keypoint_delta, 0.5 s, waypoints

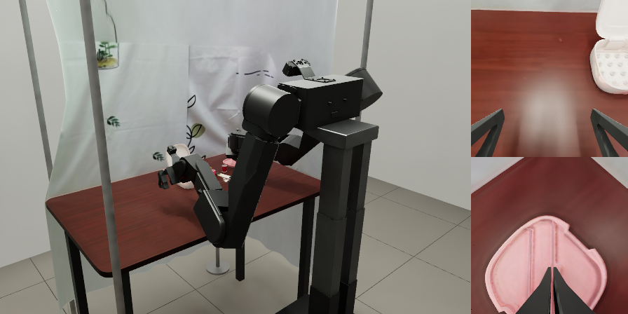R 11 682 1823, 3 81 59, 100 0 -6, 2. L -236 614 1417, -49 64 58, 77 0 64, 96. Camera 699, 0 34 94, 100 0 0

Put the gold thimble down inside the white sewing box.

R500490500466500501535501497 L500500500504500503497500497
